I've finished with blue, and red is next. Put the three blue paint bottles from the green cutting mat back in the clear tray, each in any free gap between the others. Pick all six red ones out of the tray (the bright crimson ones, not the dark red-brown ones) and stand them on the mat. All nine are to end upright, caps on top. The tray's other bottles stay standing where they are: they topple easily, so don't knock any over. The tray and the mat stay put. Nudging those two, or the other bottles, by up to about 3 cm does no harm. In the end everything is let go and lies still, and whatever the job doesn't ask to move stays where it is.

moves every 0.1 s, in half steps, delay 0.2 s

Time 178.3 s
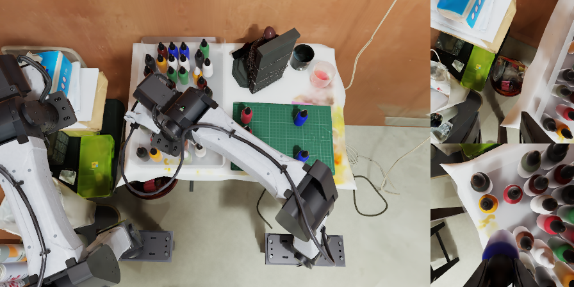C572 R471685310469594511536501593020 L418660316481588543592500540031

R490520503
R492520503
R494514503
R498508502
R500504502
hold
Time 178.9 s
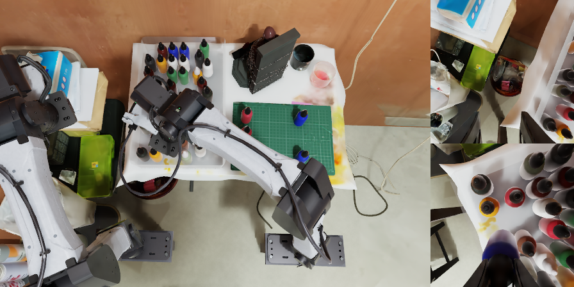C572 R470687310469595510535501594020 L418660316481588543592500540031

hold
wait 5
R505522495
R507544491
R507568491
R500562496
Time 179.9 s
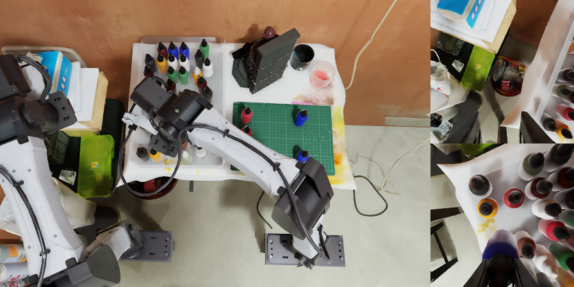C572 R470690310470595510535501594020 L418660316481588543592500540031

R491536505505500509490
R485522508507500511490
R485518510507500511490
R491522507505500507490
R496522503505500505490
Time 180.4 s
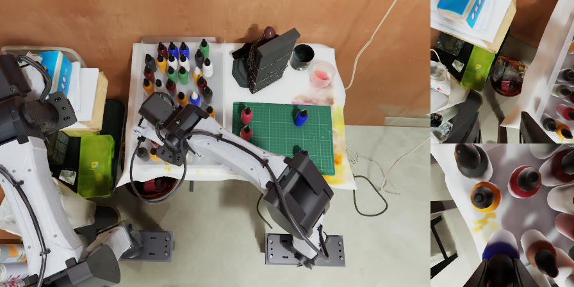C572 R472704308473596508535502594020 L418659316481588543592500540031

R496518503
R496516503
R496514503
R496514501
R498520500
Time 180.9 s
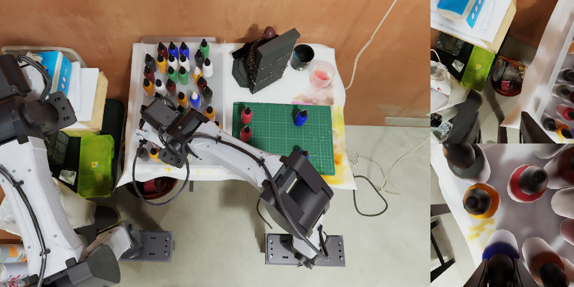C572 R471709309471595510535501594020 L418659316481588543592500540031

R498520500
R498516500
R500510498
R500506498
R502506496
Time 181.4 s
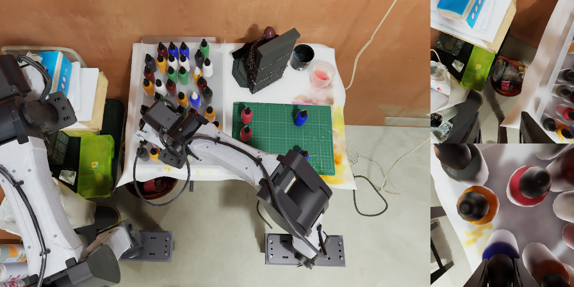C572 R471711309470595510535501594020 L418659316481588543592500540031

R502506496498500500514
R502506496498500500512
R502506496498500500510
R502502498
hold
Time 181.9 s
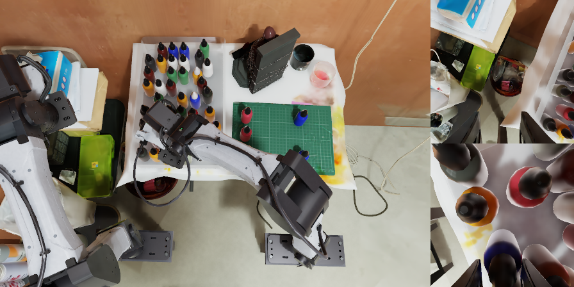C572 R471712309470595511535501594031 L418659316481588543592500540031

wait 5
R500482500
R500464500
R498428504502502502500
R493392507503504506500
R484396514503506508500
R482414518503508508500
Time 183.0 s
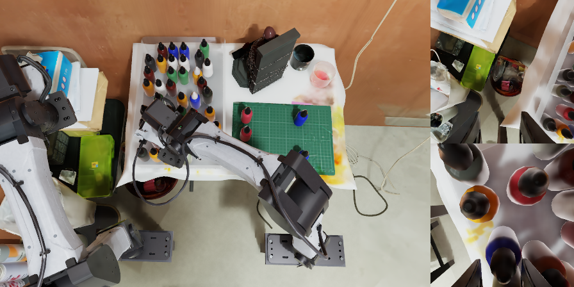C572 R470708309470595510535501594031 L418659316481588543592500540031

R481450520501508506500
R481480520500508504500
R479504522498506502500
R479514524498506500500
R479510524500506502500
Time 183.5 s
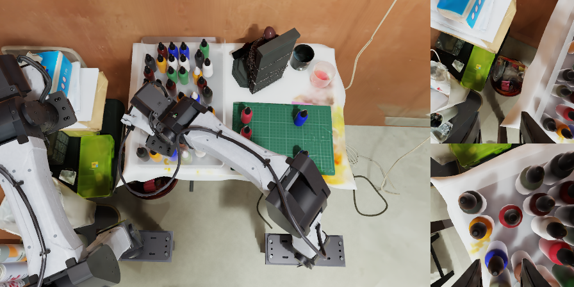C572 R465695313465593514536499593031 L418659316481588543592500540031

R479502524501506504500
R483496522501506506500
R481496522503506506500
R481498520503506506500
R481500520503506506500
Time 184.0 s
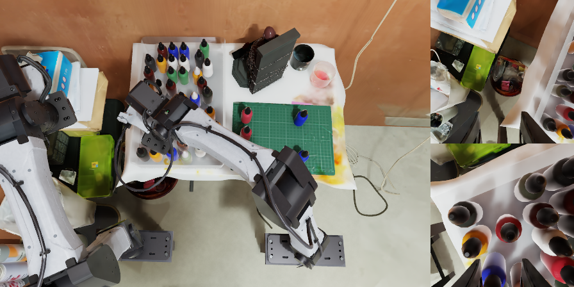C572 R462700316467593513537500593031 L418659316481588543592500540031

R483498522503506506500
R483496520503504506500
R485496520503504506500
R488494517503504506500
R490492515503504506500
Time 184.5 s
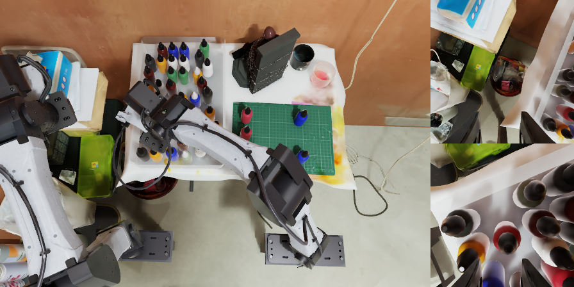C572 R460702317466593513538501592031 L418659316481588543592500540031

R490490513503504506500
R493490511501504504500
R493492509
R495492509
R495494507
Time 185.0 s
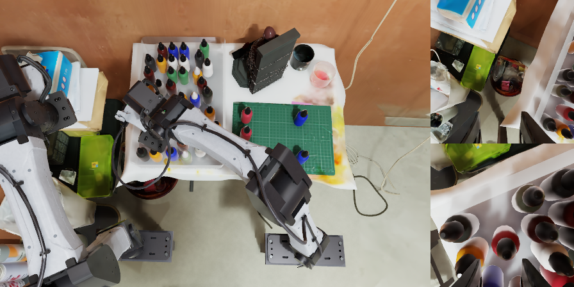C572 R459702318465593514538500592031 L418659316481588543592500540031

R497496506
R499496506
R500498504
R501498504
hold
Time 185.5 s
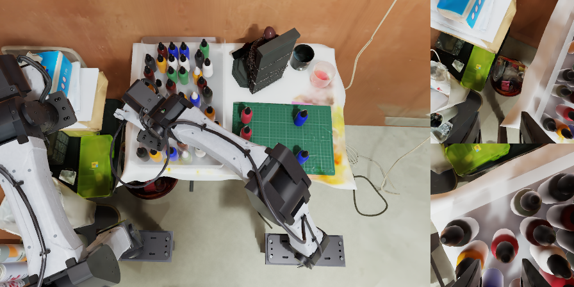C572 R459701319464592515540501592031 L418659316481588543592500540031

hold
hold
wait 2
R500520502
R502540502
R502558502
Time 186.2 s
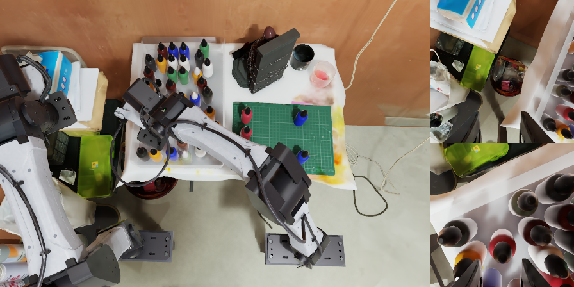C572 R459701319464592515540500592031 L418659316481588543592500540031

R506572499
R502554498
R500530500
R498510500
R500504498
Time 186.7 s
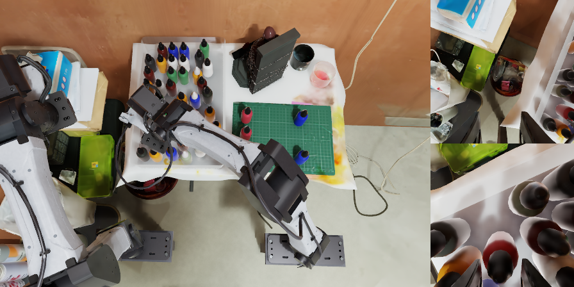C572 R459710320465592515540501591031 L418659316481588543592500540031

R504506497
R505508495
R507508495
R505504495
R502498496500498500469
